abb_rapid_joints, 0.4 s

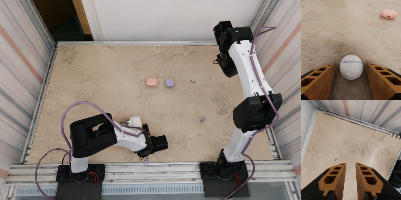R joints 7 105 113 -90 22 76, 360 -325 249, 18 -37 -91, -94 -33 -5, 19. L joints -75 109 49 -35 -51 -98, 197 83 16, 74 26 -62, 34 -94 1, 62. Camera -177 17 950, 49 -1 -87, -2 -100 1
T_ROB_R: MoveAbsJ [7.0,104.9,112.8,-89.8,22.3,75.8], vmax, fine, tool0;
T_ROB_R: g_MoveTo 19.0;
T_ROB_L: MoveAbsJ [-74.6,108.9,48.6,-34.5,-51.1,-97.8], vmax, fine, tool0;
T_ROB_L: g_MoveTo 62.4;

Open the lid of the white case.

T_ROB_L: MoveAbsJ [-75.0,109.6,48.9,-34.3,-51.1,-97.2], vmax, fine, tool0;
T_ROB_L: g_MoveTo 58.5;
